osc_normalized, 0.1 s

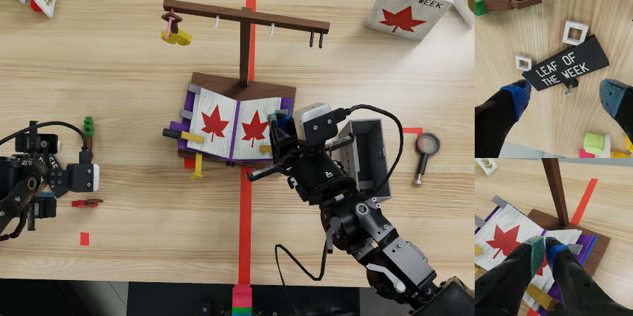R 339 -44 162, 79 46 -41, 40 -89 -21, 0. L 273 331 46, 24 13 -96, -97 1 -24, 62. Camera 132 7 822, 22 0 -98, 1 -100 0

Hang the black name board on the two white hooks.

[0.000, 0.000, 0.000, 0.000, 0.000, 0.000, 1.00, 0.001, 0.003, -0.005, 0.037, 0.032, -0.157, -0.35]
